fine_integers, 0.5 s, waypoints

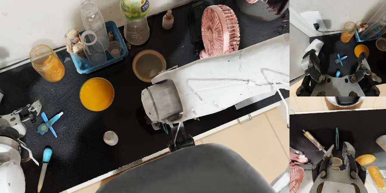R 299 -106 48, -2 0 -100, 3 100 0, 25. L 457 234 200, 80 -15 -58, -16 -99 3, 120. Camera 185 -6 887, 23 -9 -97, -38 -93 0
29939,-10605,4792,-483,-31175,-14,2523,45652,23384,20033,26982,-1864,13867,12020

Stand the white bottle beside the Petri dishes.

30290,1117,14793,-8886,-30064,-31,6602,45652,23384,20033,26982,-1864,13867,12020
